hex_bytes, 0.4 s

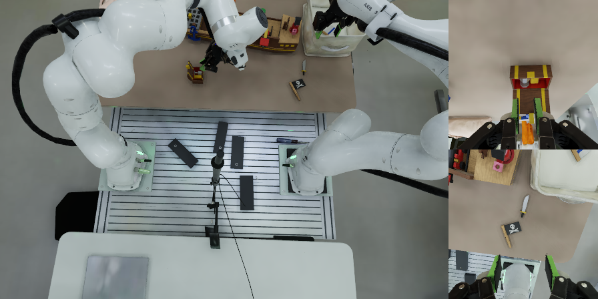R 371 750 617, 0 100 0, 99 0 15, 62. L -76 924 599, -57 82 2, -4 0 -100, 23. Camera 1003, 1 97 25, 100 -1 0

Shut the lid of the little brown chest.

80080080080080080048362581779E809C77809BD5
